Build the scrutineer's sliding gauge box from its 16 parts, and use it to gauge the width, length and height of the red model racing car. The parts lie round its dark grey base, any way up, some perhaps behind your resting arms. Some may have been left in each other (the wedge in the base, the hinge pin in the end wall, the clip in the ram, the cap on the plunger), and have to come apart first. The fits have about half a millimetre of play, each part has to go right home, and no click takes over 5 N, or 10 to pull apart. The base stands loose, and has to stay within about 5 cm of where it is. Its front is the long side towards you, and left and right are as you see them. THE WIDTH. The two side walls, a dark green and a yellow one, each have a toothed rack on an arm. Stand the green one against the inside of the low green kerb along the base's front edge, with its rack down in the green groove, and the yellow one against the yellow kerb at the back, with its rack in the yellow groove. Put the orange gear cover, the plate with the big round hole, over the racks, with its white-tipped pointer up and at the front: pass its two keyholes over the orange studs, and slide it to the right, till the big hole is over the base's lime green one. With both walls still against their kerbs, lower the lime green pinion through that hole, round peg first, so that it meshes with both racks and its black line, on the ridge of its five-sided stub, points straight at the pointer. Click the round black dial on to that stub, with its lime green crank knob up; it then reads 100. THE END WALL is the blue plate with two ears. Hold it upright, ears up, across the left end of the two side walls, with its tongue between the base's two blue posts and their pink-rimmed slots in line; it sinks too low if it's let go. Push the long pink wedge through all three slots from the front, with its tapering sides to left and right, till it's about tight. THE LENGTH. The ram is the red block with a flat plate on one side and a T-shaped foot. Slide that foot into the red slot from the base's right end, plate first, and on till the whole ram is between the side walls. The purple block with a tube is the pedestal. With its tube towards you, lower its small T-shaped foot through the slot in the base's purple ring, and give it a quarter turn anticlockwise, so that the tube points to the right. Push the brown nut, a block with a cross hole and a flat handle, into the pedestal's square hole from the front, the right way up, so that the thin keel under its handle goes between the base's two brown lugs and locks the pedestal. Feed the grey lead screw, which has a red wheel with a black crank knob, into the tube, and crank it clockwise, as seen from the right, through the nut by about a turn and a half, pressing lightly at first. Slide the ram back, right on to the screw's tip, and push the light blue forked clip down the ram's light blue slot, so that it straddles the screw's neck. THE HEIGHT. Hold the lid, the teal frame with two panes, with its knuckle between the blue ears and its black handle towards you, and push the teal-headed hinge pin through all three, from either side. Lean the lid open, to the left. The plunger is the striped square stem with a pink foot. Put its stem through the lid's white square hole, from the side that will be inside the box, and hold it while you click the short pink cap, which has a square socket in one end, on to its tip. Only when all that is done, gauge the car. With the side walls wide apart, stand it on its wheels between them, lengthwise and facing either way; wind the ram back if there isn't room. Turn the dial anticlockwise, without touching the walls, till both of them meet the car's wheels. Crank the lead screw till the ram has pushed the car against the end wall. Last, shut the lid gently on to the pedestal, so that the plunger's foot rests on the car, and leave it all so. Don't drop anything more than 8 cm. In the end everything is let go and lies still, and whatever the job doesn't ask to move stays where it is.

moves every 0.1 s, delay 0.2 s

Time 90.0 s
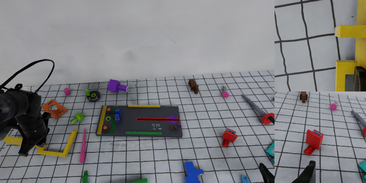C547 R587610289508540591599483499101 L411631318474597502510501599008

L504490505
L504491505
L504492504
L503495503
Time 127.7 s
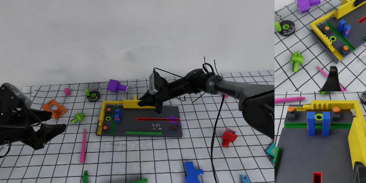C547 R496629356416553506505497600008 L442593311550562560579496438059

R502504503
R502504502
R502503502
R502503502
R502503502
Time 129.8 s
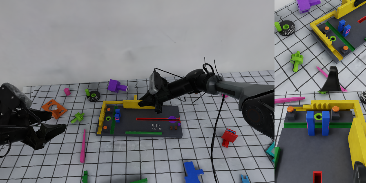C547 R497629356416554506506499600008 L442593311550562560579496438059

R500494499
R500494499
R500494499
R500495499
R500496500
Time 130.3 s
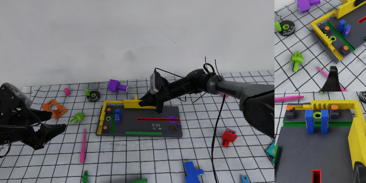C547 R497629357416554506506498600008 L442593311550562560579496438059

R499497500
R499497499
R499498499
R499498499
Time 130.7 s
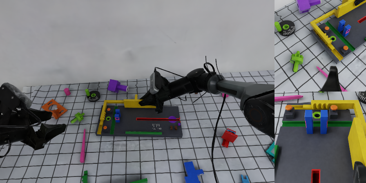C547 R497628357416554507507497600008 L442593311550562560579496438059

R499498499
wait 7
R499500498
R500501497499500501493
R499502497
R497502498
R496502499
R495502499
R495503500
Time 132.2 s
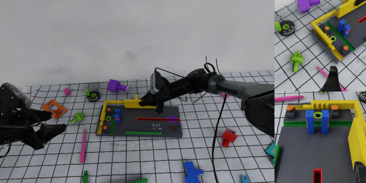C547 R497628356416554507507498600008 L442593311550562560579496438059

R495503500
R497503502
R499504504
R499505504
R498505503
R499505501
R499505501
R499505501
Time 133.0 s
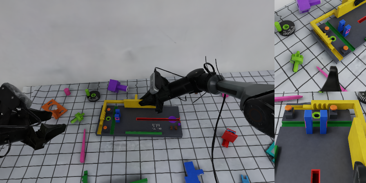C547 R497629357416554507507497600008 L442593311550562560579496438059

R499505501
R499504501
R499504500
R499503500
R499503500
R500503500
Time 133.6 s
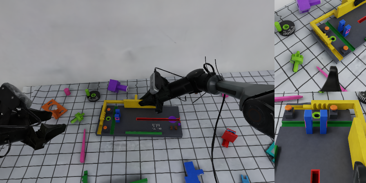C547 R497629357416554507506497600008 L442593311550562560579496438059

R500502501
R500502501
hold
hold
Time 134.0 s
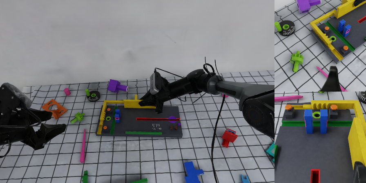C547 R497629357416553507506498600008 L442593311550562560579496438059

hold
R499500500
R499499500
R499497499
R500494498
R500494498
R500493497
R500494498
R500494498
R500494498
R500494498
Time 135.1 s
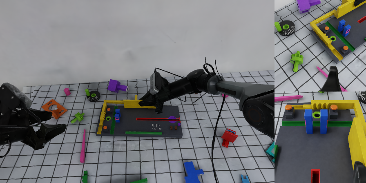C547 R497629357416554507507497600008 L442593311550562560579496438059

R500495498
R500495498
R500495498
R500496498
R499498499
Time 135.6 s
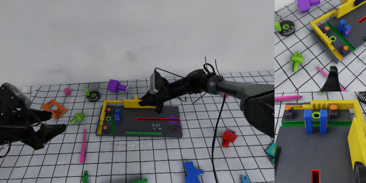C547 R497628357416554508508499600008 L442593311550562560579496438059

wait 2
R498501498
R497502497501497500493
R498503498
R499504499
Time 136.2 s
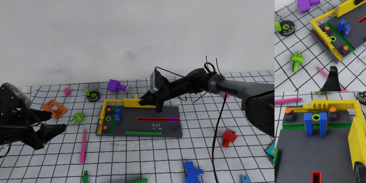C547 R497628357416554508508498600008 L442593311550562560579496438059

R500505499
R501504499
R501504500
R500505499
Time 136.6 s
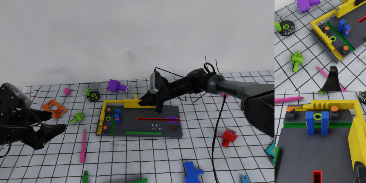C547 R497628356416554507507497600008 L442593311550562560579496438059

R499506500
R499507500
R499506502
R500505503
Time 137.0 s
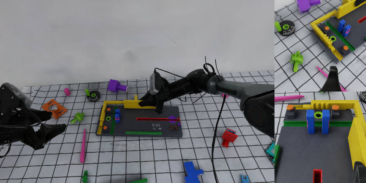C547 R497629356416554507506497600008 L442593311550562560579496438059

R500504503
R500504502
R500503501
R500502501
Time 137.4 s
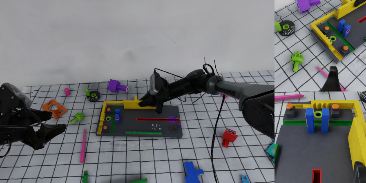C547 R497630357416554506506497600008 L442593311550562560579496438059

R500502501
R500502501
R500502501
hold
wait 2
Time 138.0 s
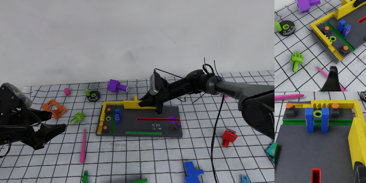C547 R497630357416554506505498600008 L442593311550562560579496438059

R500501501
R500501502499500501493
R500502503
R500502503499500502493
R500502503
R500501502
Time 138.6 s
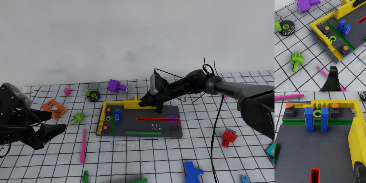C547 R497630357415553505505499600008 L442593311550562560579496438059

hold
hold
hold
hold
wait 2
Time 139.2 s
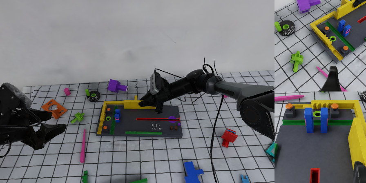C547 R497630357415553504505499600008 L442593311550562560579496438059

hold
hold
hold
R501501502
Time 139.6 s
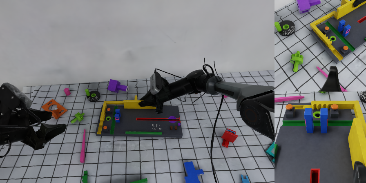C547 R497630357415552504505499600008 L442593311550562560579496438059

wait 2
R500501501500500499514
R500501501500500499510
R500500500500500500507
R501499497
R501499497
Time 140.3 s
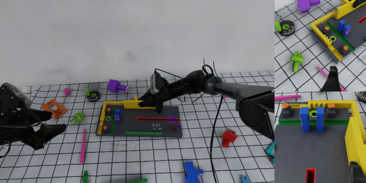C547 R497631358415552506506498600017 L442593311550562560579496438059

R500499497
R503497497
R506495497
R514489496
R522484497
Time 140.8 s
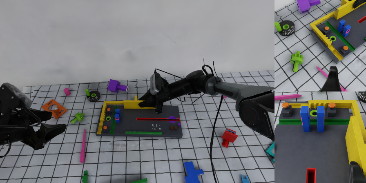C547 R497631358415552505505499600017 L442593311550562560579496438059

R522473494502499499500
R518464492504498499500
R506450485507496499506
R496440480509496499506
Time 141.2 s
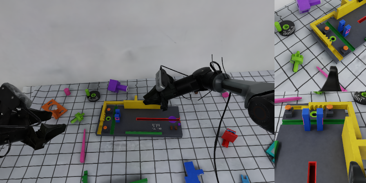C547 R503622357415552508506495600018 L442593311550562560579496438059

R492434474511496499506
R490433470511496500500
R488442464509496499500
R487451462508497497500
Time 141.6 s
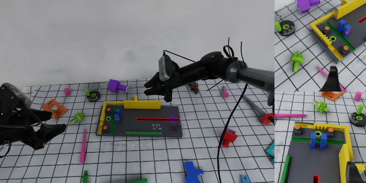C547 R501602352414550510503484599025 L442593311550562560579496438059

R487468459505498495500
R487480459503498494500
R488488461501498494500
R489494461500498493500
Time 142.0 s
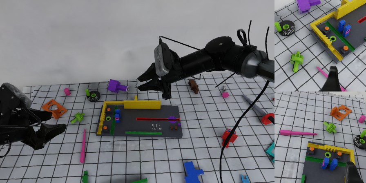C547 R496588338415552510497477597025 L442593311550562560579496438059

R490497459500498493500
R491499458500498493500
R494501469500499495500
R496500469501500495500
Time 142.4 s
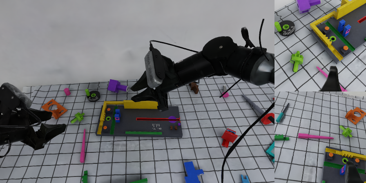C547 R492585324418557507492477597025 L442593311550562560579496438059

R497500466502500495500
R498500460502499494500
R498500470502499495500
R500503470501499495500
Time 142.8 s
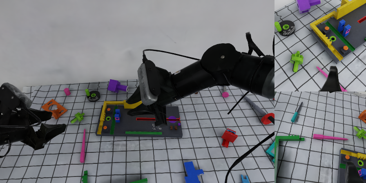C547 R490585312421561506489477597025 L442593311550562560579496438059

R501507467501499494500
R502508465501499494500
R501518468500499493500
R501527473499499491500
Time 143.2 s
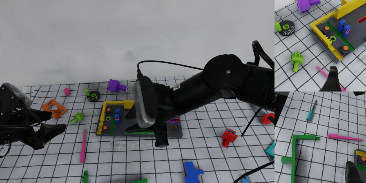C547 R490587299425566503484477596025 L442593311550562560579496438059

R501528481498499492500
R501533487497500491500
R500538491496500491500
R500545492494500489500
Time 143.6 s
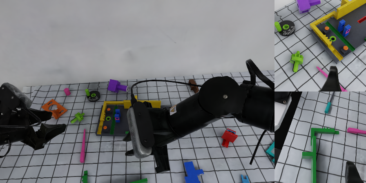C547 R490594292430571500480481596025 L442593311550562560579496438059

R500536495496500491500
R502534495496500491500
R502533495496500492500
R503533494496500492500
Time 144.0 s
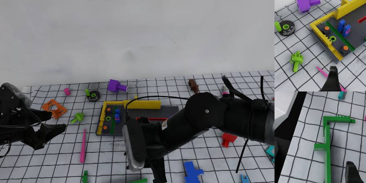C547 R490605289437578495478489597025 L442593311550562560579496438059

R503530494497500492500
R503525496498500493500
R502519498499500495500
R503516498499500496500
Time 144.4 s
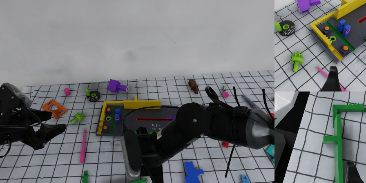C547 R490614287443582491477495597025 L442593311550562560579496438059

R503514498499500496500
R503514498499500496500
R502514498499500496500
R503514498499499496500
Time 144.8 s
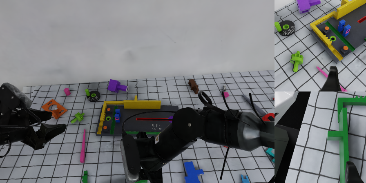C547 R491617286446583489477498597025 L442593311550562560579496438059

R503514498500499496500
R503511498500500497500
R502508499
R502506500
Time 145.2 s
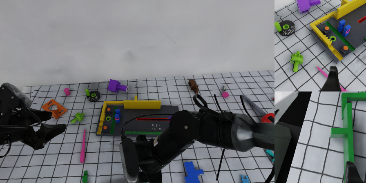C547 R491620285448584487476500597025 L442593311550562560579496438059

R502505501
R502505501
R502505501
R501504501
R501503500
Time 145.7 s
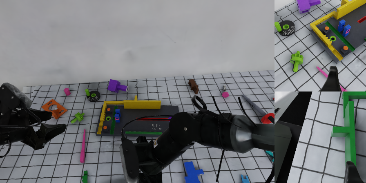C547 R491621285448585488476500597025 L442593311550562560579496438059

hold
hold
hold
hold
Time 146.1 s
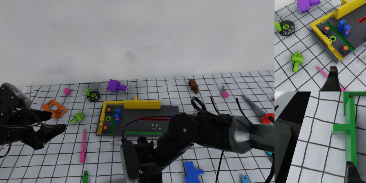C547 R491623285449585488476500597025 L442593311550562560579496438059

R497503500
R495506499
R489515498
R483521498
R479525498
R477525498
R479519499
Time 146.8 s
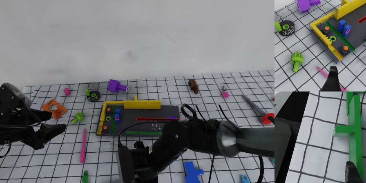C547 R488630284451586487477501597025 L442593311550562560579496438059

R481514500
R486507501
R489503502
R492499502
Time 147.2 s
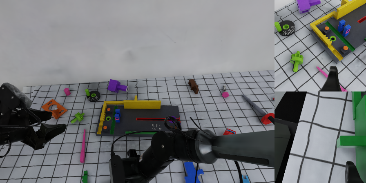C547 R483637283451586487477501597025 L442593311550562560579496438059

R494497502
R495496502
R495495502
R495495502501500502475
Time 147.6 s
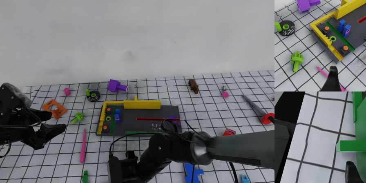C547 R483638283451586488477501597025 L442593311550562560579496438059

R496496502501500502475
R497497501501500501488
R497497501500500501493
R498497500500500501493
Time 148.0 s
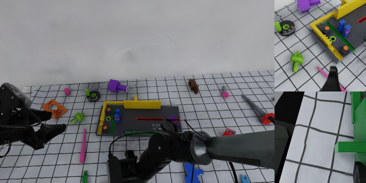C547 R482637283450586488477500597008 L442593311550562560579496438059

R499497501500500500493
R500493500
R500488499
R501480499
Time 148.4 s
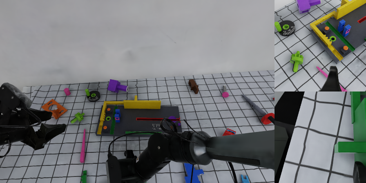C547 R481637284449585489477499597008 L442593311550562560579496438059

R501472498
R502478498
R502487498
R503495497
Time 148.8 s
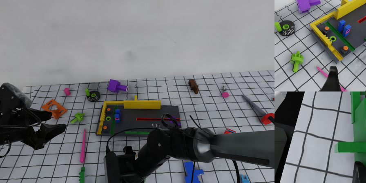C547 R481631284449585490478499597008 L442593311550562560579496438059

R503497498
R502497498
R502497498
R502497498
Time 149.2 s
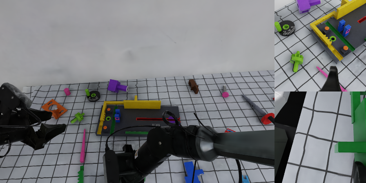C547 R481630284449586489477499597008 L442593311550562560579496438059

R501498499
hold
hold
hold
